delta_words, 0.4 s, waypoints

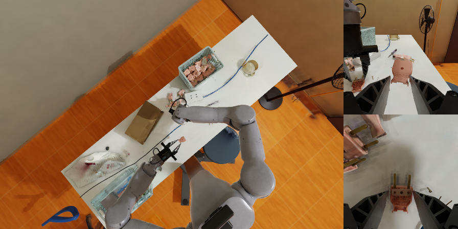R 59 1107 53, 0 100 0, 87 0 -49, 35. L 58 1027 -121, 74 23 64, 65 0 -76, 27. Camera 1129, 1 100 6, 100 -1 0

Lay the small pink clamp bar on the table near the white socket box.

R right 1 tipaway 0 close 35 L right 0 close 6
